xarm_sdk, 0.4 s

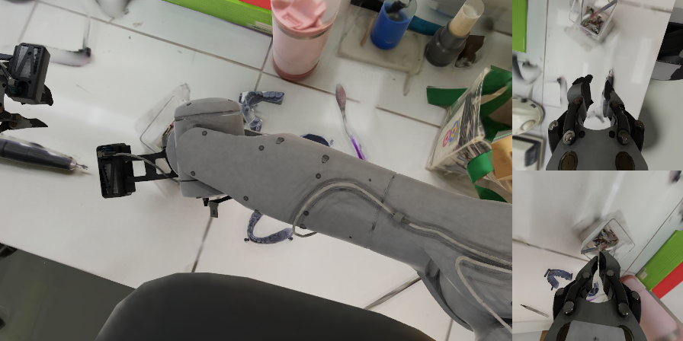R 353 180 98, 12 30 -95, 88 40 24, 2. L 337 377 149, 10 -56 -82, -98 -18 0, 20. Camera 187 16 1004, 18 6 -98, 29 -96 0
right.set_servo_cartesian([352.9, 180.2, 98.2, 166.0, -12.6, 117.7])
right.set_gripper_position(12)
left.set_servo_cartesian([336.6, 377.4, 149.4, -180.0, -34.8, -79.8])
left.set_gripper_position(139)

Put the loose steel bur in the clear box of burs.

right.set_servo_cartesian([371.0, 193.4, 95.4, 164.7, -14.4, 116.9])
right.set_gripper_position(0)
left.set_servo_cartesian([336.5, 377.5, 149.5, -180.0, -34.7, -79.8])
left.set_gripper_position(143)
